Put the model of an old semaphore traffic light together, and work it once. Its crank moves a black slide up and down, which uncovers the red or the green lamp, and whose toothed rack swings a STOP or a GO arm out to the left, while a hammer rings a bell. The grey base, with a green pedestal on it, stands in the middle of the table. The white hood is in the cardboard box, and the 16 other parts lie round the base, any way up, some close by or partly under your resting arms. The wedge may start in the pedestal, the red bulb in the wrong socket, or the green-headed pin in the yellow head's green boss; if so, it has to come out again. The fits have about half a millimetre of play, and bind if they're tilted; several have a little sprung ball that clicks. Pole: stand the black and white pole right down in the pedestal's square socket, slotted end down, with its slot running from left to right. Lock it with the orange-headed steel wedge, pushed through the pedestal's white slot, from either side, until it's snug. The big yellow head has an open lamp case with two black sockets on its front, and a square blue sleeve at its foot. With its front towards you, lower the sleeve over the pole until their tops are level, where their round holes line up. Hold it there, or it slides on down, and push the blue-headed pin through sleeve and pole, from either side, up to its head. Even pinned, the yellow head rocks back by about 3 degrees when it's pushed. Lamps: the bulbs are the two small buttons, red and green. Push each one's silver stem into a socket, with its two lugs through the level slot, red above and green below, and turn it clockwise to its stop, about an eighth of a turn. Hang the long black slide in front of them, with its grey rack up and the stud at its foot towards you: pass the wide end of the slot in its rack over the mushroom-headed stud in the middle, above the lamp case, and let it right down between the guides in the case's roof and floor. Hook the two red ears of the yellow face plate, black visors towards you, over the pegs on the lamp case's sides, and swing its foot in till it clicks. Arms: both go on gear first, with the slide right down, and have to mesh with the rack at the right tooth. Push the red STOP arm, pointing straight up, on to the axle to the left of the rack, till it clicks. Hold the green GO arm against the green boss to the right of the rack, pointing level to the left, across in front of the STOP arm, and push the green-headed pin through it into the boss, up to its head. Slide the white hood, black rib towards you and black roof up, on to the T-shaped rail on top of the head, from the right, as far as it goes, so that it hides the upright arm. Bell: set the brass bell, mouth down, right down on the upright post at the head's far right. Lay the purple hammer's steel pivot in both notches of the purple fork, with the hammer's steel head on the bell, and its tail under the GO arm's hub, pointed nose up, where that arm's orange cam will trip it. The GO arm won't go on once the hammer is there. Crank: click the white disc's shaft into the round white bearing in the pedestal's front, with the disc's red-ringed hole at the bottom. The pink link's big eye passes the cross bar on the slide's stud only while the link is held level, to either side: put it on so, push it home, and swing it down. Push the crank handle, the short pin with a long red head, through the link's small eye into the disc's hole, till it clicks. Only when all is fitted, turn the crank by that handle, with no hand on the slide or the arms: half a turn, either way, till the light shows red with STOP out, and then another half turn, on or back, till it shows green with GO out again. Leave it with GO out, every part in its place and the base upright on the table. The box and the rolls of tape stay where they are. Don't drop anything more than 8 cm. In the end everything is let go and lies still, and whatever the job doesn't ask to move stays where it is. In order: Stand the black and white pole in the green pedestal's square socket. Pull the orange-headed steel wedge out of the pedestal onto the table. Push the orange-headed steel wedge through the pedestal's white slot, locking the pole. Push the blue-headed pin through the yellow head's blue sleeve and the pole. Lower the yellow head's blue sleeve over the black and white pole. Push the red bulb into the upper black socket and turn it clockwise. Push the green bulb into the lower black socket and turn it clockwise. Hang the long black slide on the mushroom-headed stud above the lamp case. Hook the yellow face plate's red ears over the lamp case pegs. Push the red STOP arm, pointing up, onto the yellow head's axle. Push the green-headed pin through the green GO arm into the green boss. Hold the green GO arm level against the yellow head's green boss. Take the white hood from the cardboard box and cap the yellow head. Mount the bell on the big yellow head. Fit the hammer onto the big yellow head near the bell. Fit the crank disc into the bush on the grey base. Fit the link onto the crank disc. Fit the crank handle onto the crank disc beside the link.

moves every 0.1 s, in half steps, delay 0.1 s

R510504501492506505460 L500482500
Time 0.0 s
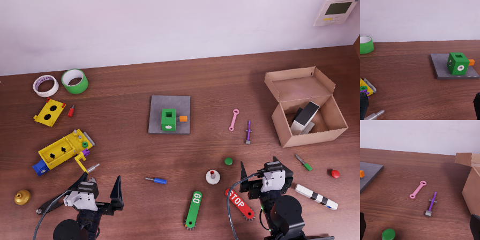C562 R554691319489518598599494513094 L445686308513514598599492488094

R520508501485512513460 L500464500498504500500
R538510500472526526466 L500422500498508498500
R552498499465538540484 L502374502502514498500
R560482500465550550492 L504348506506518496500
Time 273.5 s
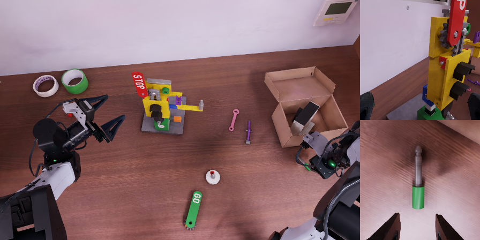C562 R606720324491598519582496557033 L453670353576499565565498424084

R500520498494500504500
R500526498494500504500
R500534500494500504500
R500536502
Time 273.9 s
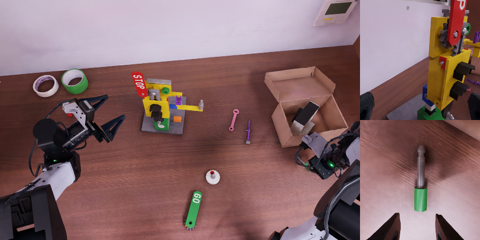C562 R606722324490598518582498557033 L453670353576499565565498424084

R496534500
R496534498
R496532498
R496530498
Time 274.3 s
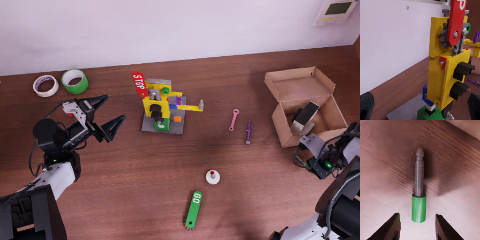C562 R606725325490598518582497557033 L453670353576499565565498424084

R496530498
R498528498
R498524496
R498518496
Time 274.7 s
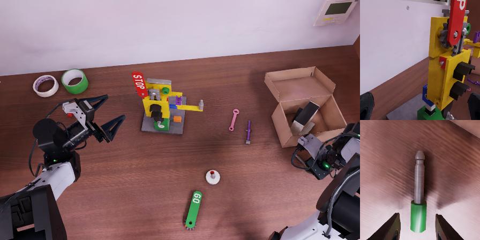C562 R606727325490598518581497558033 L453670353576499565565498424084

R498514496
R498514496
R500514496
R500514496
R500512496
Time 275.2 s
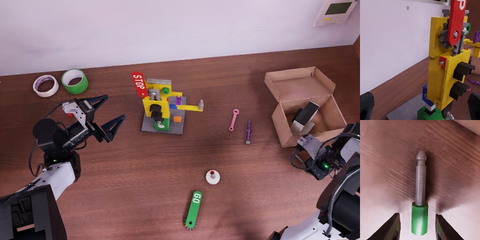C562 R606728325489598517581499558033 L453670353576499565565498424084

R500506498
hold
hold
R500502500500500500467
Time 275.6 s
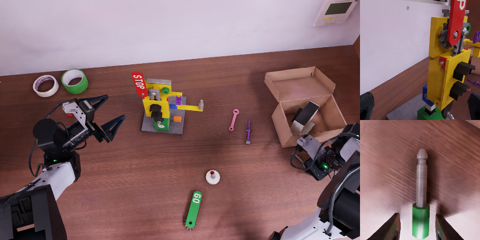C562 R606729325489598516582499557033 L453670353576499565565498424084

R500502500500500500467
R500500498500500500488
R500500500500500500488
R500500500500500500488
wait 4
R500494500 L512510501490502495461
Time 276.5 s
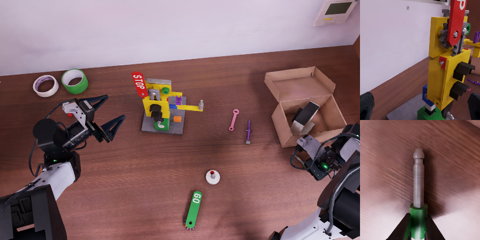C562 R606729325490598516582499557013 L453670353576499565565498424084

R500488500 L526522500478504493461
R500472500 L550548495455508485481
R502456502 L573564492441512482500
R504440506 L583570481431512482500
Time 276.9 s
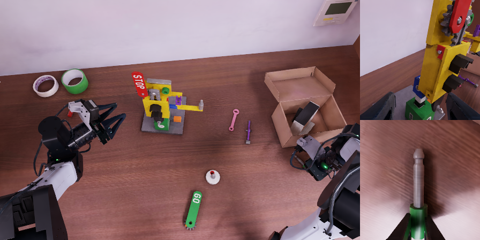C562 R605729323488598514582502557013 L457676353578507562562481424046

R513424517508500493490 L586572475427510483500
R520422527515500491490 L582570463427508487500
R522432529515500489490 L583568455426508491500
R518450525513500491490 L578566443426508497500
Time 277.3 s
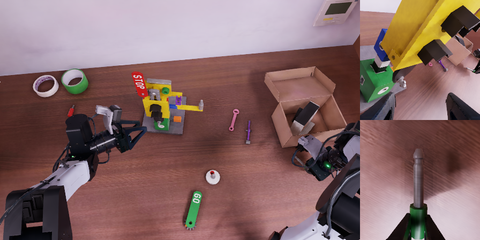C562 R604723322486598512582504557013 L473693345584528546553439441046

R515460521512500493490 L576562435426508499500
R515462521510500493490 L569552424428508506500
R515462521510500493490 L565548416427508508500
R515462521510500493490 L561540418433508516500
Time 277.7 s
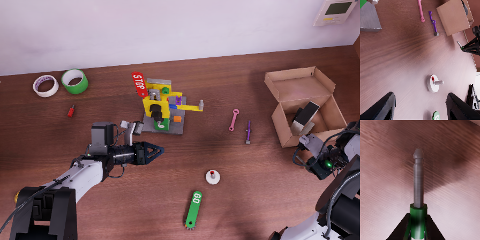C562 R604723322486598512582504557013 L485707329585548521552418475046

R515462521512500493490 L559532423437510522500
R513468517510500493490 L563524446446512537500
R507480510506500496490 L568522466455516549500
R502492504 L570522476466520562500
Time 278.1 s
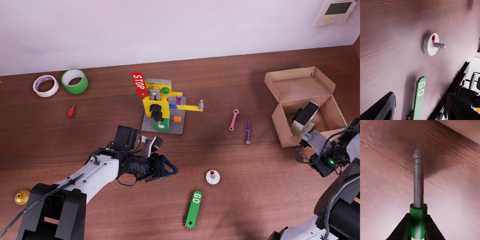C562 R606718325490598517582499557013 L495711315575565491565424500046

L564520476474522569500
L552514469481526573500
L540510462487528575500
L529500458495532576500
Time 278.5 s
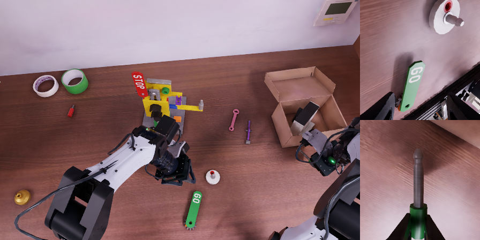C562 R606718325490598517582499557013 L506711306543584466589454497046

L521492455501534576500
L513498457508534569500
L504508460510532561500
L496526472509522543500
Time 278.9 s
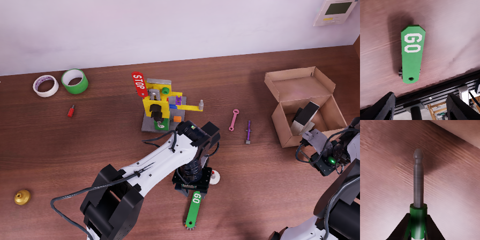C562 R606718325490598517582499557013 L510708295502591459597488477046

L493538484510512529500
L492530496507504516500
L490522497503500512500
L492520496501500510500
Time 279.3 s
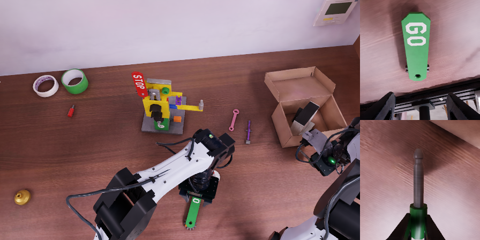C562 R606718325490598517582499557013 L510710294492592462596497472046

L494520494500500508500
L494518494500502508500
L495518492500502508500
L496516494500502506500
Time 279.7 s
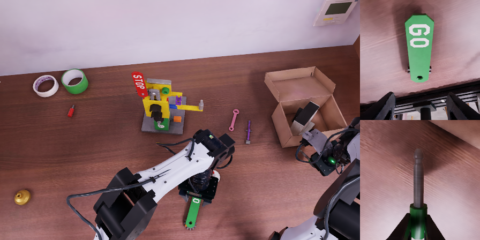C562 R606718325490598517582499557013 L509711293490592463596499472046

L498510496
L498504500
hold
hold
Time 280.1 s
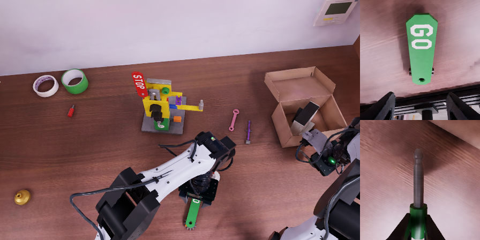C562 R606718325490598517582499557013 L509713293488592463596501471046

L498512494
L499526490
L497532484
L497532484
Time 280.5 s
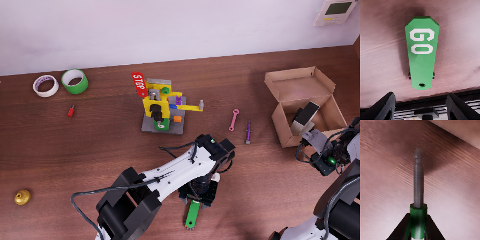C562 R606718325490598517582499557013 L509717292488592463596501471046

L497518488
L498504494
hold
L502496500
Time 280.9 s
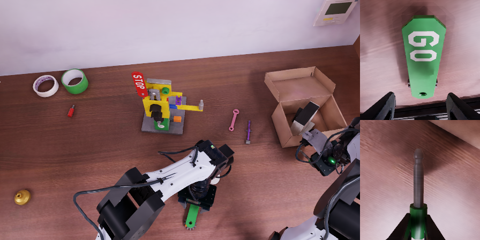C562 R606718325490598517582499557013 L508720290487592463596502471046

L502504498
L500510494
L499514490
L499514490
L501512490
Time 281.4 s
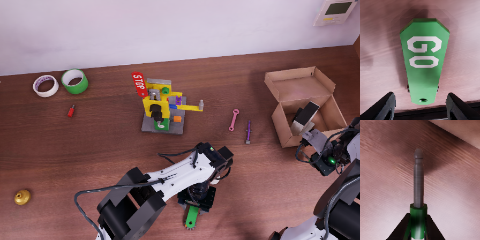C562 R606718325490598517582499557013 L507723290487592463596502471046

L500512492
L500510492
L500510492
L500508492
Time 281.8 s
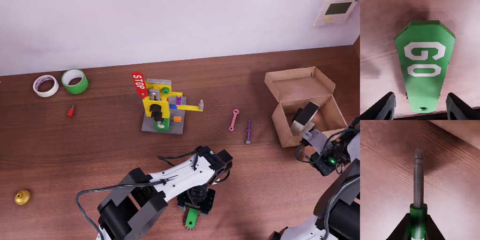C562 R606718325490598517582499557013 L507725289487592464596502471046

L500504494
hold
hold
hold
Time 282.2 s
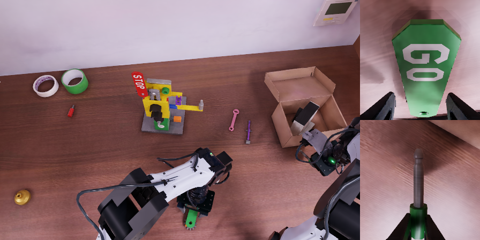C562 R606718325490598517582499557013 L507726288487592463596502471046

L502498500498500500460
L502498500500500500460
L502498500500500498473
L502500500500500498472
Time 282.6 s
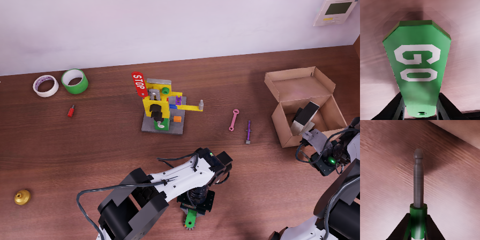C562 R606718325490598517582499557013 L507726288487592463596502471028

L502498500500500500472
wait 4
L502492500
L502486500
R482492499500502506490 L504470502
R462482500499506510490 L504452502
R422460505499514520490 L503432514504494492490
R391444509498520528490 L503418524511488483490
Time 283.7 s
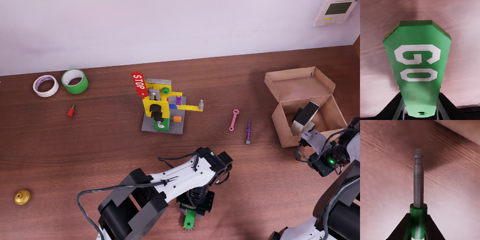C562 R601715324485598515583504555013 L506723287485591461596504471028

R371436512498526536490 L495402548522474465490
R367432516500532538490 L484394567531460452490
R363430518500534540490 L467398578536450442490
R361428517497536542490 L459408574536446442490
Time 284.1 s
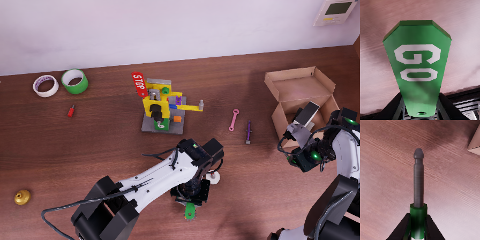C562 R579705324470594515586520547013 L505709297512597477598485486028

R359428513495536546490 L458412568532446442490
R359426513493536548490 L458412566532446440490
R357424513491536548490 L460412566530446438490
R355422511489538547490 L458412564530446436490
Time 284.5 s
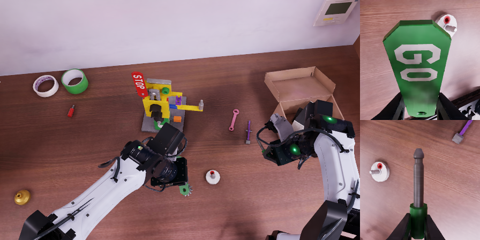C562 R556694325453586519585538536013 L499696311547588509588453507028

R355420507487538549490 L460412562528446436490
R357420507485538549490 L458414560528448436490
R360424503481538551490 L458414560526448435490
R360430497477536551490 L454418557524448433490
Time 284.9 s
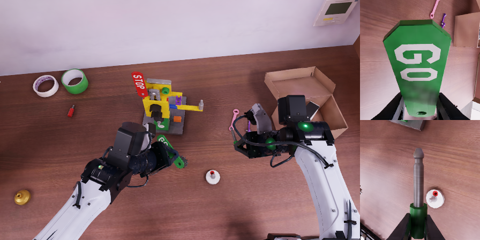C562 R532680327438574528579556526013 L493682325566560545562422513028

R362436492471536550490 L454420557524448433490
R364442490467536548490 L450424559522448433490
R372448492463536544490 L450428561520448433490
R380454495463538540490 L444430565520446435490
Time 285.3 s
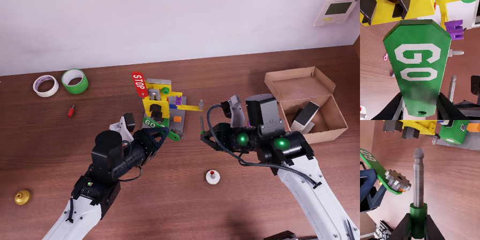C562 R507666327423555533563576518013 L488667335568520571526403503028

R410472502466536530490 L450452571511452447490
R437486508471532522490 L453478577503458458490
R471504514477526511490 L464496566496470474490
R489514515484520503490 L471492552497480486490
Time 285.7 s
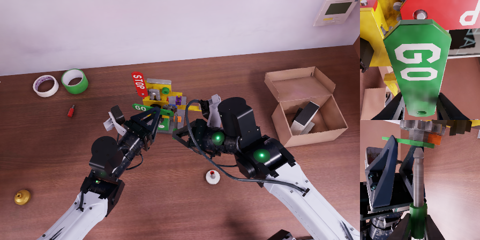C562 R494658325419546535550586503013 L484663346555502583502400501028

R497520516490514497490 L478474535504488492490
R497518514496510496490 L478456525510490495490
R497518514498506496490 L481456517512492497490
R497516512498506496490 L481460515510492497490
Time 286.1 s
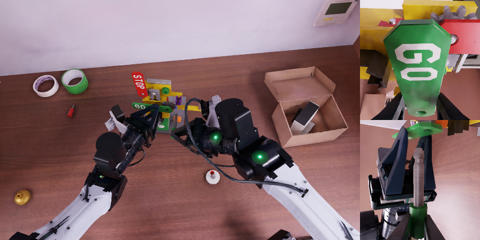C562 R494659326420547537550587498013 L484664348553503584500400504028

R497518510 L481460515510492497490
R498516508 L481460515510492497490
R498510504 L485468511510494499490
R500506502 L492480505506496500490
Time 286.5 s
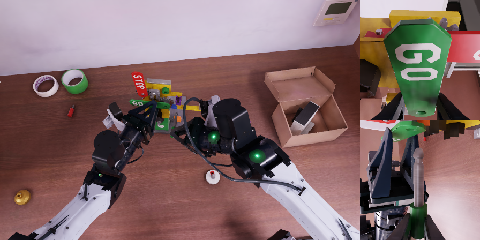C562 R494661327422549538551586496013 L482661350551500586499400501028

L496490502
L498494500
hold
hold
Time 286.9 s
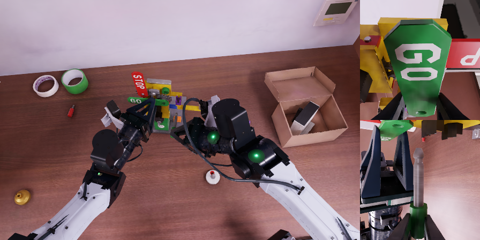C562 R494661327422549538552586496013 L481660350550499586499400500028

hold
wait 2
L500496498
L500496498
L500496498
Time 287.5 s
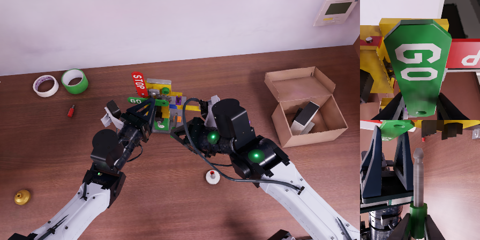C562 R494661327422549538552586496013 L481660350550499586499400500028

L500496498
hold
hold
hold
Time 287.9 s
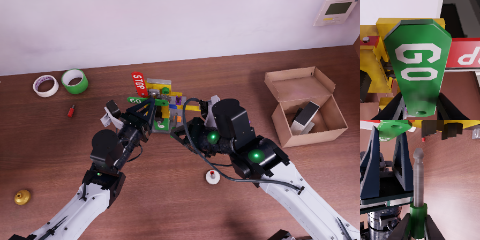C562 R494661327422549538552586496013 L481659350550499586499400499028

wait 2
L504502500500498502490
L506502502502498506490
L504500506502496506490
L501500512
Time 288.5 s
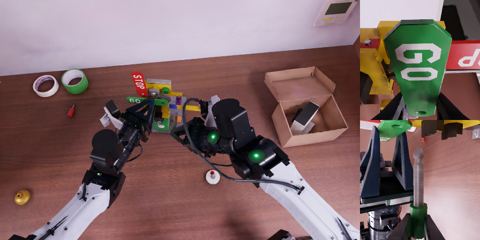C562 R494661327422549538552586496013 L481659351549499587501400499028

L501502510
L506508506
L508514504
L508516502
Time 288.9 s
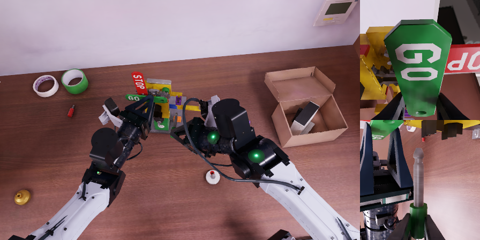C562 R494661327422549538552586496013 L480658351548498588501400497028

L508516504
L508516504
L506514504
L504512502
L504506504
L504504506
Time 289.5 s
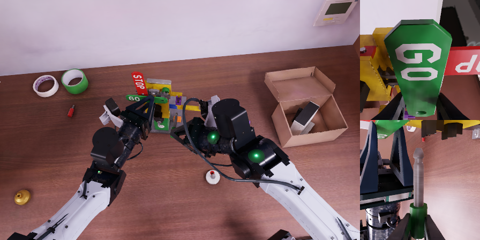C562 R494661327422549538552586496013 L480659352548499588502400498028

L504502506
L502498504
L502496502
hold
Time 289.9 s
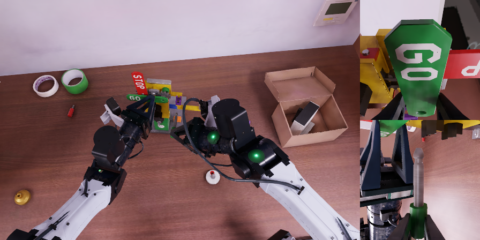C562 R494661327422549538552586496013 L481660353548500588502400499028

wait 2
L506498498
L508498496502504500490
L510498495
L510500495
L508498495
L508500495
L508500496
L508500496
L506500496
L504500500
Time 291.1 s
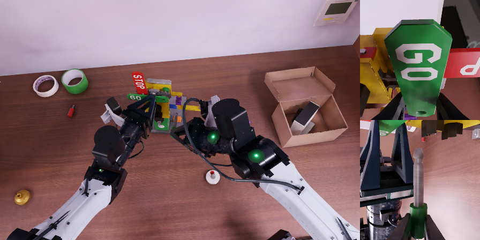C562 R494661327422549538552586496013 L481659353548499588502400498028

hold
hold
hold
hold
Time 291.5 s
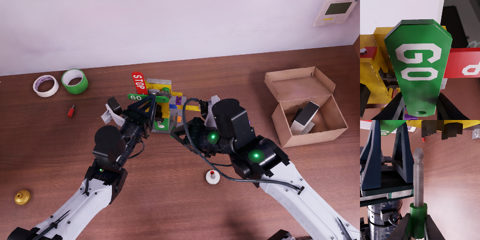C562 R494661327422549538552586496013 L481660353548499587502400498028

hold
hold
hold
hold
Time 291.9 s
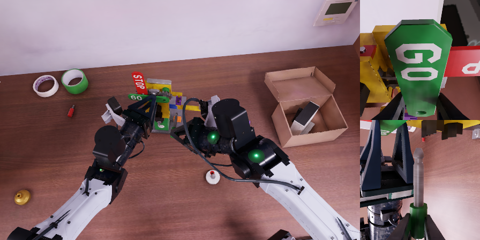C562 R494661327422549538552586496013 L482660353549499587502400498028

hold
L498498504498500502490
L498496508
L499498512494498502490
L499500512492498502490
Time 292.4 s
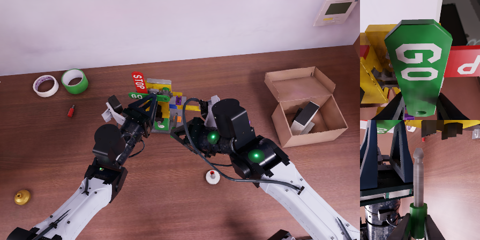C562 R494661327422549538552586496013 L482659353550500587502400498028

L497500514492498502490
L497500516494498500490
L497502514494498500490
L497506510492498500490
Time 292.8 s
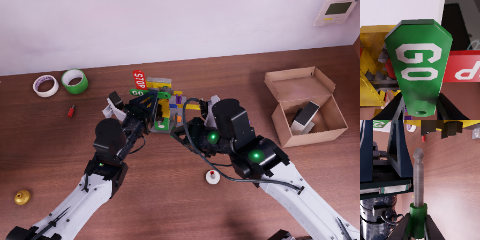C562 R494661327422549538552586496013 L483658355550502587503400500028

L496506506494498500490
L496506506
L496506504
L496508504
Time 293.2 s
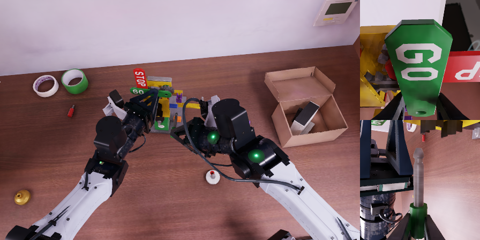C562 R494661327422549538552586496013 L483658356550503587503400501028

L494508504
L494508504
L494508504
L496508502
L494506502
L496504502
L496502502
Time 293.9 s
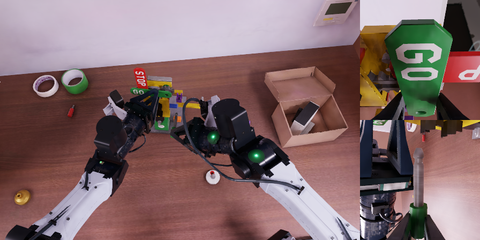C562 R494661327422549538552586496013 L483658356550504587503400502028

L496502502
hold
hold
hold
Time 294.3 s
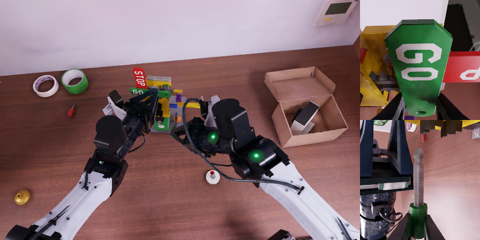C562 R494661327422549538552586496013 L483658356550504587503400503028

hold
R498498506
R495498512
R489496521498498500490 L498502500
R480486529 L496502498
R474472536502496504490 L496502498
R476462535504496506490 L496502498
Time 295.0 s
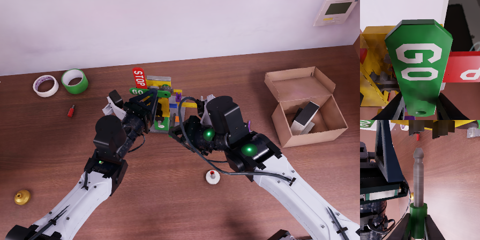C562 R491665331423553536554584493013 L482658356550504587503400503028

R480462527504496506490 L496502496
R485464521504496506490 L498502496
R485464521504496506490 L498504496
R487466519502496506490 L498504496
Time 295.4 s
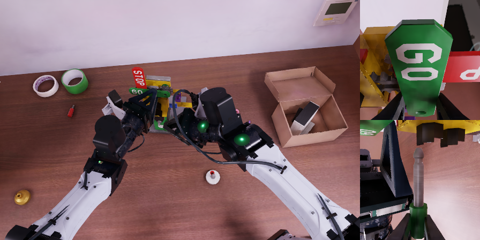C562 R488664334422552535553584493013 L482658356550504587503400503028

R487468519502496504490 L498504496
R491468515502496504490 L498504496
R491468515504496504490 L498504496
R491468515504496506490 L498504496
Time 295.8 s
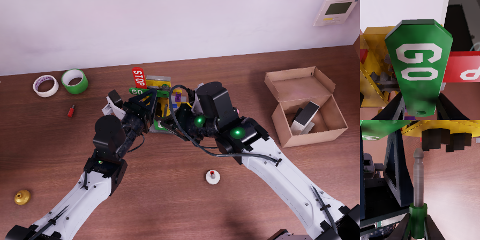C562 R487663336422553533554584492013 L482659356550504587503400503028

R493470514504498506490
R495470510504498504490
R498468508504498504490 L500496498
R498468508504498504490
